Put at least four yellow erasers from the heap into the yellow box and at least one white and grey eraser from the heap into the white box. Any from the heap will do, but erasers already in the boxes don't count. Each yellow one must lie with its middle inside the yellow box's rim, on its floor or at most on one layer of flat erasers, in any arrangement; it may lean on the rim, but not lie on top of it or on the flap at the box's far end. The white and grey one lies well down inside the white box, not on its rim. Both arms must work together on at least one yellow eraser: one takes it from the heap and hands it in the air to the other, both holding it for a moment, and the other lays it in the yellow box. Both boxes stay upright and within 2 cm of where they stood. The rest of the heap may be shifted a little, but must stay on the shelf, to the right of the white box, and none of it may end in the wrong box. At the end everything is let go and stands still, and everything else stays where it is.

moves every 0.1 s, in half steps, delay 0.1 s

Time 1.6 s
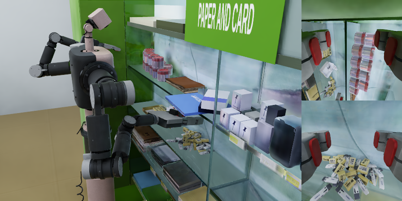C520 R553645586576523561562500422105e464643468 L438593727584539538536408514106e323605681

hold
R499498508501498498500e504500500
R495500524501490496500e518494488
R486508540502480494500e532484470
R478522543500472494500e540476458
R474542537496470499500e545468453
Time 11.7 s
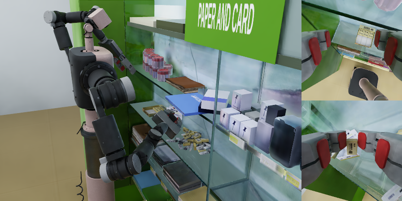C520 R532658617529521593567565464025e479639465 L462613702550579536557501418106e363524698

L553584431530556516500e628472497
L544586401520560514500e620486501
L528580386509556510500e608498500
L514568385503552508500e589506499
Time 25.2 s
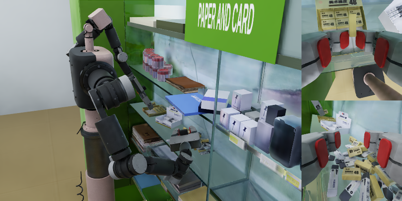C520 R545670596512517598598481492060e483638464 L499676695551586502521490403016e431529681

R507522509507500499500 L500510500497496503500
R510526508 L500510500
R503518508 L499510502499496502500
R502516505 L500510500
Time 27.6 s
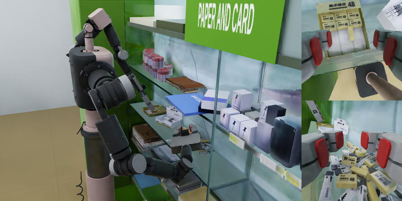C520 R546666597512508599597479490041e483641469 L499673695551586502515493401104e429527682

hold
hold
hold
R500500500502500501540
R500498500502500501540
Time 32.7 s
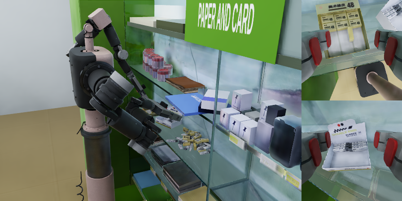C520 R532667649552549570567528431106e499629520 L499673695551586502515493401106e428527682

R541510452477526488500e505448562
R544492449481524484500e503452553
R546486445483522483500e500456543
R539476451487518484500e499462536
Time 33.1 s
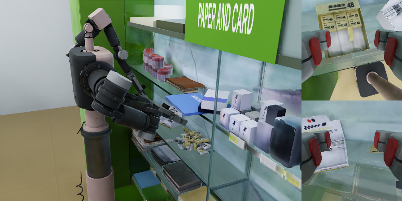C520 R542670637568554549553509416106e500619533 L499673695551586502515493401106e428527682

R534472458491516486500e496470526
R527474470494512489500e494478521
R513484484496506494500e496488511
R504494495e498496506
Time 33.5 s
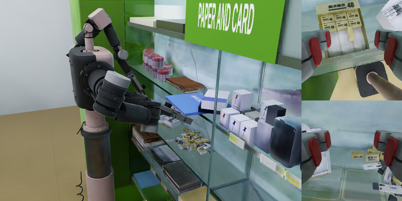C520 R548665629578550538544499410106e500613538 L499673695551586502515493401106e428527682

hold
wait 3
R504510500496498500460
R506522500488494502460
R508524501488492504492
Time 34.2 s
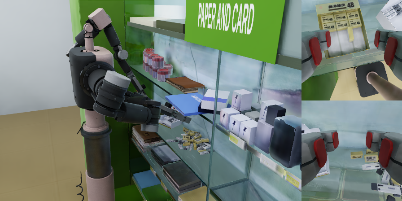C520 R549666629578551537545496411066e500613538 L499673695551586502515493401106e428527682

R511524500488492502500e495526485
R511524500488494502507e489532485
R507532499490496504500
R506524500490494503500
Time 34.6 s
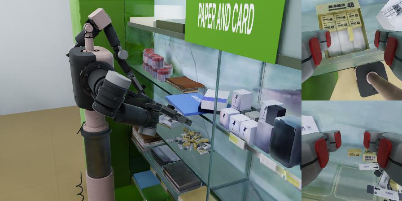C520 R551672629575556536550489414058e500615536 L499673695551586502515493401106e428527682

R507524499490494503500
R508524497493496501500
R504524495496498500500e489524489
R501518496e485528490
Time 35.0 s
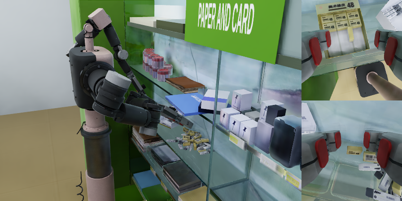C520 R552676629572559536553485417058e500615536 L499673695551586502515493401106e428527682

R500500500500500500500
R500500500
hold
hold
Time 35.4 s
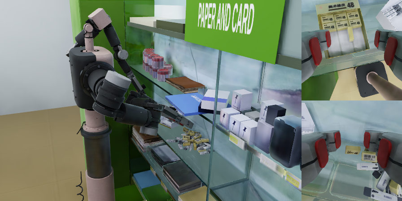C520 R552676628573559535553485416059e501615536 L499673695551586502515493401106e428527682

hold
hold
hold
hold
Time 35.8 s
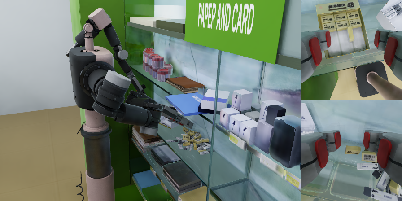C520 R552675628573559535553485416059e501615536 L499673695551586502515493401106e428527682

hold
hold
hold
hold
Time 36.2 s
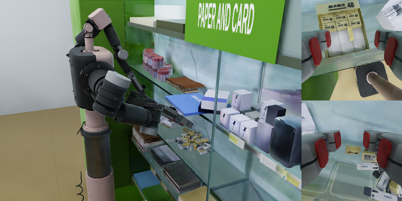C520 R552675628573559535553485416059e501615536 L499673695551586502515493401106e428527682

hold
hold
hold
hold
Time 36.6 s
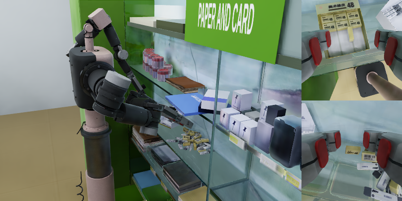C520 R552675628573559535553485416058e501615536 L499673695551586502515493401106e428527682

hold
hold
hold
hold
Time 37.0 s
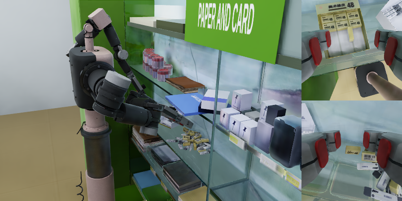C520 R552675628573559535553485416058e501614536 L499673695551586502515493401106e428527682

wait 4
R499488502
R500476504
R497474503507502499500
R493474501512504498500e483526493
R489476500514506497500e477534493
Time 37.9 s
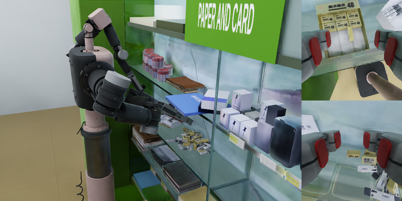C520 R552670629573557537552487416059e501614536 L499673695551586502515493401106e428527682

R489482496516510498500
R488480497516508498540
R488476497517508496540
R492488499510504497521
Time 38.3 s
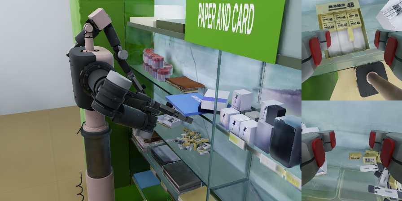C520 R550665628577551538546497411092e497619535 L499673695551586502515493401106e428527682

R496500500500500500509
hold
hold
hold
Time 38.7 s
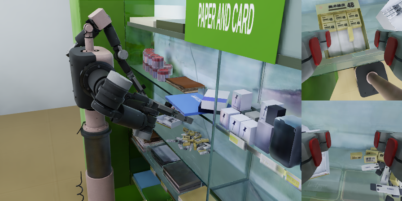C520 R549664628578549539545499411106e496620535 L499673695551586502515493401106e428527682

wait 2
R508506486497502492500e496504499
R519512458491508475500e484512502
R522506444487510462500e476518506
R514498460490504470500e480514503
R503498486496500488500e493506501
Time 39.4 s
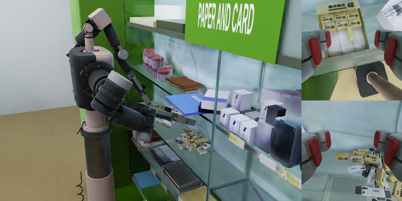C520 R552665620588536532539484409106e493622536 L499673695551586502515493401106e428527682

hold
hold
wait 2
R500506494499500502500e501502496
R502516479498500510500e513510479
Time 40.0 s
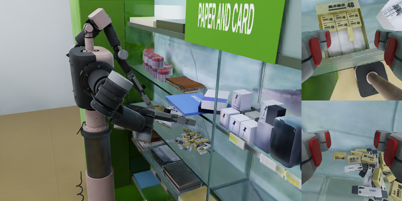C520 R552666619589534531539482410106e493623534 L499673695551586502515493401106e428527682

R509522462499500519500e525516458
R516516448501502524500e535520441
R527496438506502524500e535522428
R538474431512504520500e534522421
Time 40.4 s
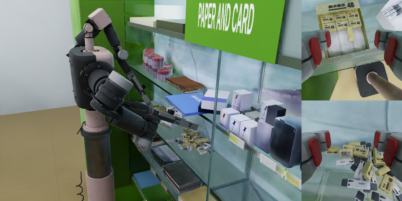C520 R555668610583546532541488409106e498626525 L499673695551586502515493401106e428527682

R545458430512506513500e525516426
R542456439510504506500e518512438
R526470461507502503500e510508459
R511490483e504502484
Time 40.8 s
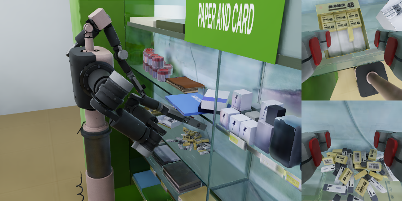C520 R563660598580549533539498408106e503629512 L499673695551586502515493401106e428527682

R501500496
hold
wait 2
R497504503502498501500e496504494
R486518509502490505500e489516474
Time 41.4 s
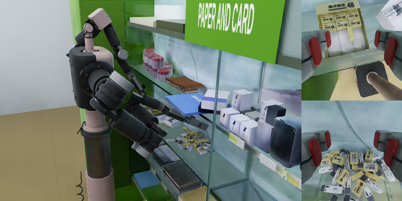C520 R564659596580550534539500408106e503630509 L499673695551586502515493401106e428527682

R473534515505482509500e480530449
R466534514507476509500e469536427
R462524509509474506500e459536415
R463506500510474502500e453532408
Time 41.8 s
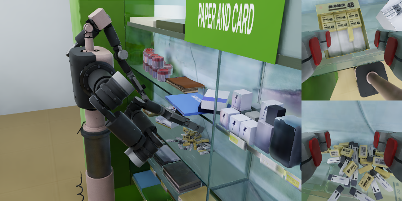C520 R557664600571552548553506415106e498636497 L499673695551586502515493401106e428527682

R467492491508476497500e450522409
R475480486507480492500e455512419
R480480486506484491500e463504436
R488488487502492494500e477500461
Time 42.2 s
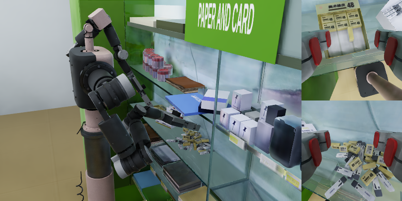C520 R551660600563545564568509427106e489640481 L499673695551586502515493401106e428527682

R497498492e492500488
hold
hold
hold
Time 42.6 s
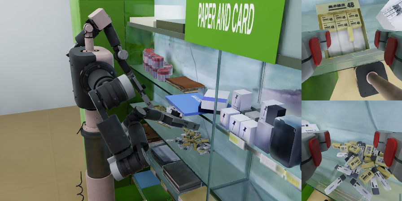C520 R550659598562544565569508428106e487640476 L499673695551586502515493401106e428527682

hold
R499502502e501500498
R499506508499494497500e500498494
R497510514498488495500e498496484
R499516514496484494500e500494478
R498518516495482491500e501490475
R498518516496480490500e500488472
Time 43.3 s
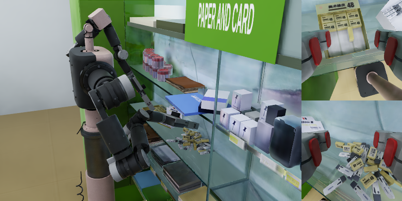C520 R549661602557542571577504436106e487639472 L499673695551586502515493401106e428527682

R497518512496476490500e498486467
R500514506497478490500e499484465
R502508501500480489500e499484465
R503504497501478487500e497482464
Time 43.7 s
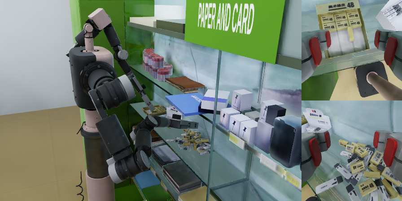C520 R548663605548540578586497449106e487637466 L499673695551586502515493401106e428527682

R506498491503480488500e496482466
R504490489504484489500e497484471
R505488487504488489500e498484473
R505488487504490491500e499486480
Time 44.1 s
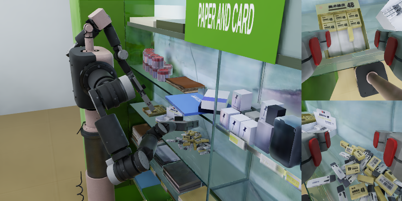C520 R548662604538533586592488464106e486633459 L499673695551586502515493401106e428527682

R505492487503492493500e500490485
R505494493e499494491
R503500497e501498498
hold
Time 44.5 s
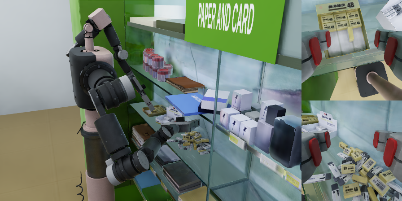C520 R549660602535529589593485468106e486631456 L499673695551586502515493401106e428527682

hold
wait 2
R503510503494498498460
R508520507486498497460
R512522509484498496471
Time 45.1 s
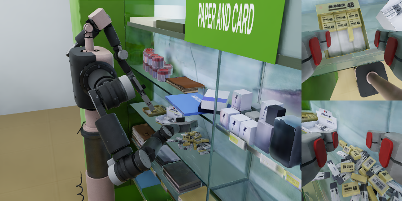C520 R549661602535531588593484468071e487630456 L499673695551586502515493401106e428527682

R511520511484498496477
R511520511484498496508
R511518511486496497500
R512520509486498497500
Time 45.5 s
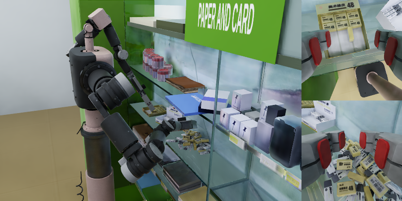C520 R552667604535542584593477472039e498625459 L499673695551586502515493401106e428527682

R512520509486498497500
R510522506490498498505
R509522504
R506520500
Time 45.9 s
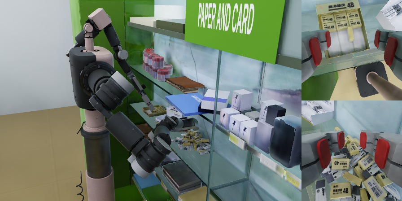C520 R554672605535548581593474476041e504622463 L499673695551586502515493401106e428527682

R503516499
R503510499
R503508499e506496502
R502506501e506496502
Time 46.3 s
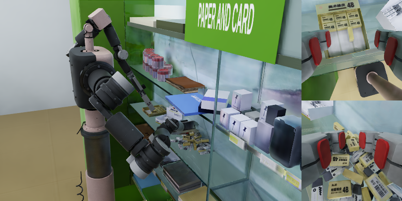C520 R555675605534548581593474476039e504623463 L499673695551586502515493401106e428527682

R503506499
R500504500498500499487
R500502500498500499487
hold
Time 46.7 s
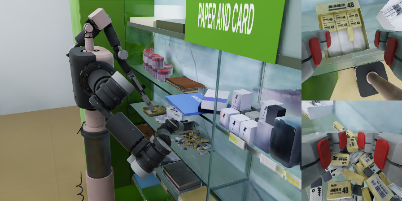C520 R555676605535548580593473476027e504622464 L499673695551586502515493401106e428527682

hold
hold
hold
R498490499
R497478501
